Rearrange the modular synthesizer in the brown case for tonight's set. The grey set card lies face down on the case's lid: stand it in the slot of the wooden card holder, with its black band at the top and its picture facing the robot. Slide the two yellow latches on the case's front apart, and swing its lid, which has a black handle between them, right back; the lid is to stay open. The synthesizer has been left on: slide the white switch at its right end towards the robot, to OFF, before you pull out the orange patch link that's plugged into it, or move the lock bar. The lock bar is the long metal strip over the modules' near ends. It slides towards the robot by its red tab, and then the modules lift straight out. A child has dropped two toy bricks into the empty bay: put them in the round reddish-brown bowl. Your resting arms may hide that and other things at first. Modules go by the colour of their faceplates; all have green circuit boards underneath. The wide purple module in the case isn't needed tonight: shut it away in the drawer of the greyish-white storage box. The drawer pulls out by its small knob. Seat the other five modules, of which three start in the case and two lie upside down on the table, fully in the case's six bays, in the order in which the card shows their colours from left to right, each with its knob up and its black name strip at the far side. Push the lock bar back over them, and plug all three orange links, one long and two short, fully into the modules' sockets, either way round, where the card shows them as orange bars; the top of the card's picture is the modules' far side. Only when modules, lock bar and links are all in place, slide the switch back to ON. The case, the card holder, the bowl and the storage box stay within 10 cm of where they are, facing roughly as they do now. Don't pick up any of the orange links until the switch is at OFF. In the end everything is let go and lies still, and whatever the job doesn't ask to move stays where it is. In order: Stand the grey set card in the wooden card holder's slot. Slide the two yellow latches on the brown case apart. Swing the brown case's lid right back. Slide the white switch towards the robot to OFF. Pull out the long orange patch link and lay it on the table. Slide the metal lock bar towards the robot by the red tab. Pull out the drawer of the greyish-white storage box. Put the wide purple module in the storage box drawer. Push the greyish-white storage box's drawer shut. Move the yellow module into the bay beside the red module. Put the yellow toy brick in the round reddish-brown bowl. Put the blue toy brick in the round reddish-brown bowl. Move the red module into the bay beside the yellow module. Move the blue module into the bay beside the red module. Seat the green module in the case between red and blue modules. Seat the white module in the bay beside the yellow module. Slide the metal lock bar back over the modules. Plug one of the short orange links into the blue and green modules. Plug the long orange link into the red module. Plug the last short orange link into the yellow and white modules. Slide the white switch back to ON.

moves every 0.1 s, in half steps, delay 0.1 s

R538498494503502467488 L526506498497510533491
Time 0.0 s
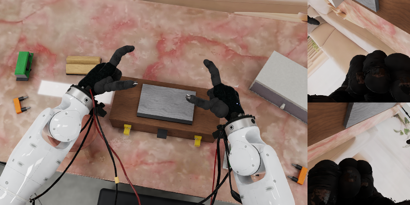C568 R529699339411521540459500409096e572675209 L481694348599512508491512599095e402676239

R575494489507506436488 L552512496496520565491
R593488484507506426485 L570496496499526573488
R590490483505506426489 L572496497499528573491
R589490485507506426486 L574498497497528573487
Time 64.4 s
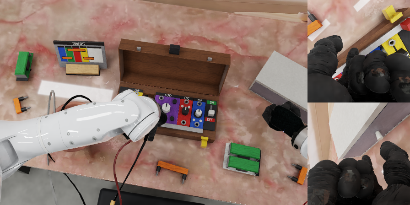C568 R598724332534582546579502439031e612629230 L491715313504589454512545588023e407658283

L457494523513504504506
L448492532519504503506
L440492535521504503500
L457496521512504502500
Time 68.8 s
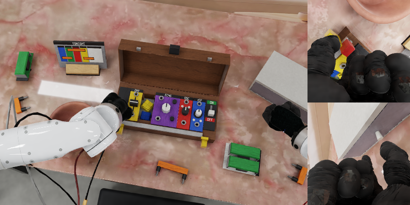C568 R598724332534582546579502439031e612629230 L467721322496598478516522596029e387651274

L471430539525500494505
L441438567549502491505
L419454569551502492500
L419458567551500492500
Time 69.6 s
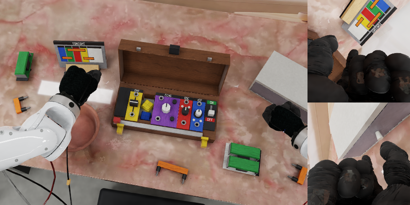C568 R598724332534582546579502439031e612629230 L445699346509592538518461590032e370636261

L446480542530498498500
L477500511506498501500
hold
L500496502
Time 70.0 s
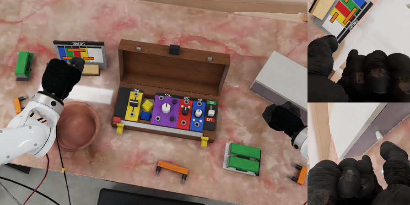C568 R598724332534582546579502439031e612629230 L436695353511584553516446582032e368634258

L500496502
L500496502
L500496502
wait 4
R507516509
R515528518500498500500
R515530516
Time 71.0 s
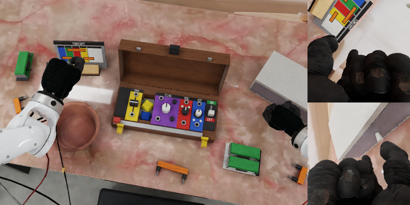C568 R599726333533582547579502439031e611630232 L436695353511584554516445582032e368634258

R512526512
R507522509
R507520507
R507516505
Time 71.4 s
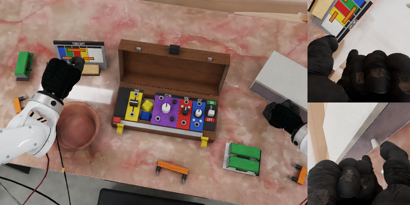C568 R601731336533582547580502440031e609634236 L436695353511584554516445582033e368634258

R507516505
R505514505
R503510504
R502508502500500500484
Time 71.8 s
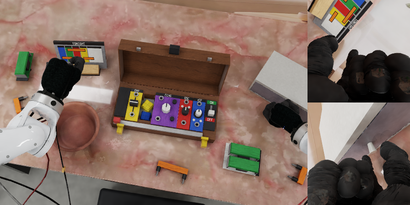C568 R602733338533582547580502440031e608636238 L436695353511584554516445582033e368634258

R505508503500500500484
R504506501500500500483
R502504500500500500488
hold
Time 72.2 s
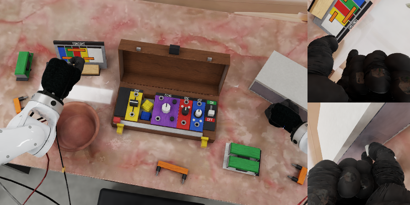C568 R602734338534582547580502440007e607637238 L436695353511584554516445582033e368634258

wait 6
R495500491498500502497
R487500482496500503497
R479500469493500505497
R474500461491500507497
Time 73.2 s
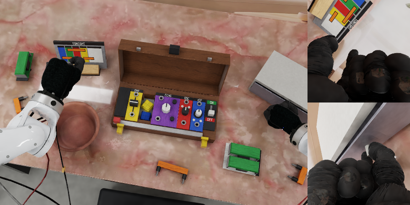C568 R600734335532583545580502439007e608636237 L436695353511584554516445582033e368634258

R471500456489500508497
R471500456489500508497
R471500456491498507497
R474500459491498505497
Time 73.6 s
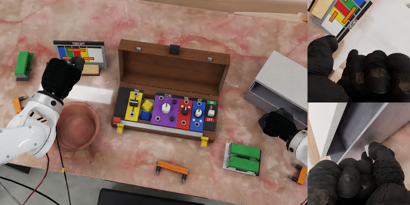C568 R594734327527588539580502440007e610633233 L436695353511584554516445582033e368634258

R484500472492500503497
R487498478494500503497
R489498477494500503497
R489498477
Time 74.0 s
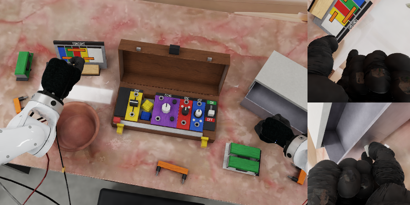C568 R591734323525590536580502440007e611631231 L436695353511584554516445582033e368634258

R491498483496500503497
R494500487
R496498486498500502497
R494498485496500503497
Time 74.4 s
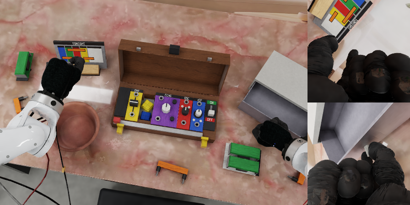C568 R589734320523591534580502440007e612630229 L436695353511584554516445582033e368634258

R494498485
R497498490
R499500494
hold
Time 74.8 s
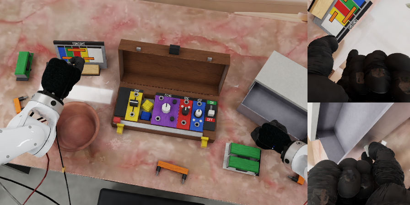C568 R588734318523592532580502440007e612629228 L436695353511584554516445582033e368634258

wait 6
R502498500500500500516
R502498500500502500516
R500498502500500500508
hold
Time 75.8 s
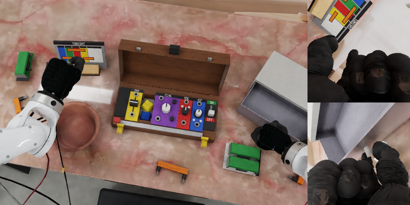C568 R588734317523592532580501439016e612629228 L436695353511584554516445582033e368634258

hold
hold
hold
R498496500500500500509
R498494500500500500509
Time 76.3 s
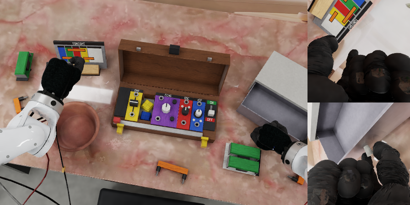C568 R588734317523592532580501440018e612628227 L436695353511584554516445582033e368634258

R495472493
R494450487
R490440485
R488438488
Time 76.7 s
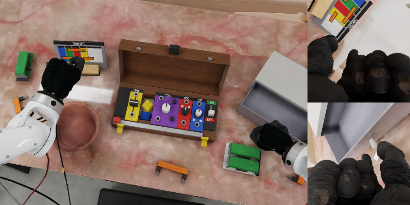C568 R586726315523592532580501440024e614625224 L436695353511584554516445582033e368634258

R440448507497522508500
R399454527494542515500
R357460531495542521505
R351462534495542521505
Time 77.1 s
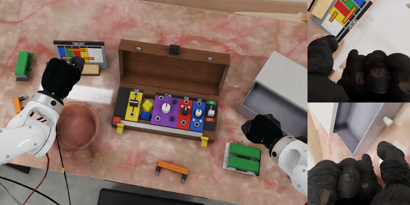C568 R571717319523595522561504421026e613625226 L436695353511584554516445582033e368634258

R349468534495540521506
R347472535495540521500
R349480534493542521500e435598591
R347486535493542521500e413604594
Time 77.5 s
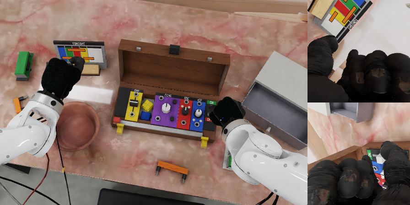C568 R545712326517598511530505405031e604638242 L436695353511584554516445582033e368634258

R349496532493544523505
R351500532493544521505
R353498534493544521505
R352498536493544521500
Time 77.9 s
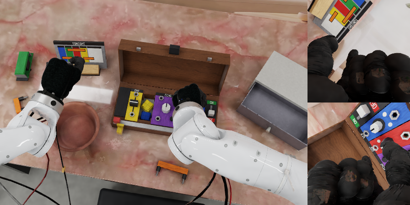C568 R521712332507600503499503400035e586653257 L436695353511584554516445582033e368634258

R406496524498524512500
R461496508501504504500
hold
hold
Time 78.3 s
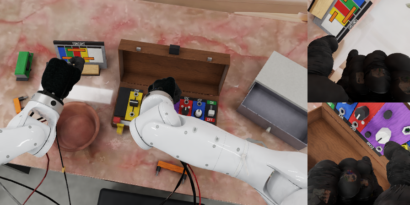C568 R506711336500600501484500401037e570658266 L436695353511584554516445582033e368634258

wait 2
R502522498
R501540496
R503542492
R501536492
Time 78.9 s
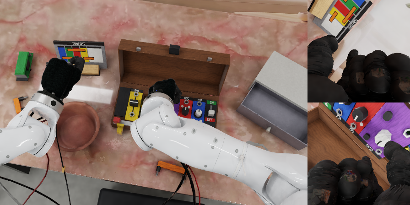C568 R506716336500600501484501401037e569659265 L436695353511584554516445582033e368634258

R499530496
R499528494
R499522494
R499520496
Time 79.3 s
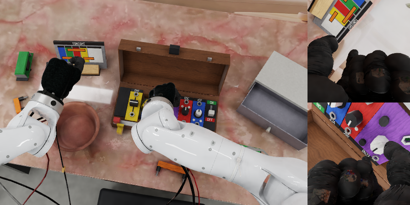C568 R507721336500600501484501401037e568661264 L436695353511584554516445582033e368634258

R499520496e492514487
R499516496e492514487
R497514494496500503490
R498514498498500500490
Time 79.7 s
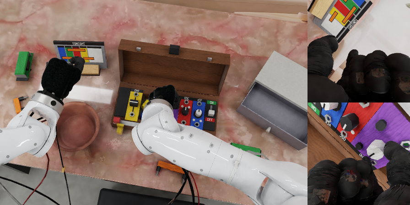C568 R507724335500600501484501401036e567663262 L436695353511584554516445582033e368634258

R500510498500500500481
R499504496500500500485
R500502498500500500495
R500502498498500500495
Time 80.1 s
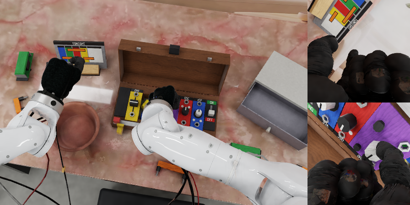C568 R506725335500600500484500401022e567663262 L436695353511584554516445582033e368634258

R500502498498500500495
R500502498500500500505
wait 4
R500468498
R500432498
R503414504
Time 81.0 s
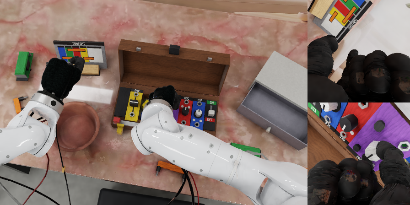C568 R507722334500600499483499401022e568662262 L436695353511584554516445582033e368634258

R503412510
R540402508502488502500
R570386506502474502500
R601388511506474499500
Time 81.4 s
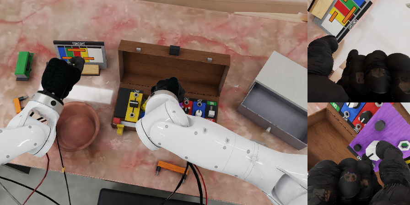C568 R510705333499600497491497400021e576656263 L436695353511584554516445582033e368634258

R611400510506474499500
R622430506506466499500
R634450504506462499500
R649476498504462497500
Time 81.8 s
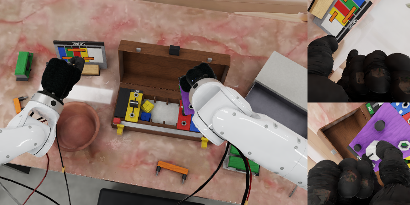C568 R533688333499600499522499402021e600641249 L436695353511584554516445582033e368634258

R653488498504462497500
R657498497501464496500
R657498497501464496500
R653504498499462496500
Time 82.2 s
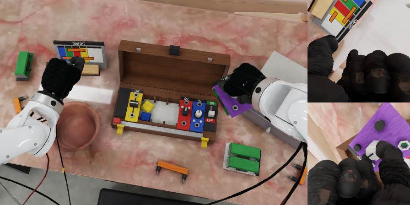C568 R556687332499600500549501413021e612629232 L436695353511584554516445582033e368634258

R649510498500462498500
R632526501502470500500
R615542501500476500500
R597560498498474500500
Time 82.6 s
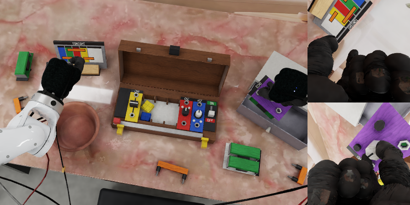C568 R586694330501600500574500432021e613625229 L436695353511584554516445582033e368634258

R587568503500474502500
R553562504500488502500
R519550507
R499526506
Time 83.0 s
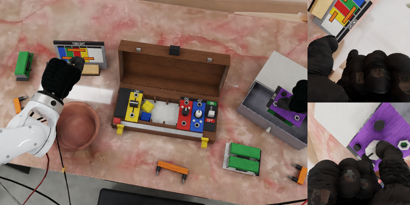C568 R598706330500600500581500441021e611629234 L436695353511584554516445582033e368634258

R498510500
R500496502
R500496502
R500496502
R501496504
R500496502
R500496502
R500496502
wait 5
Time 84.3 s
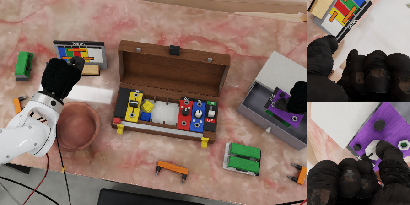C568 R597707330500600500581500441021e611630235 L436695353511584554516445582033e368634258

R498504502496500486500
R497508505492502475500
R490524503496500484500
R492542501
R497558494
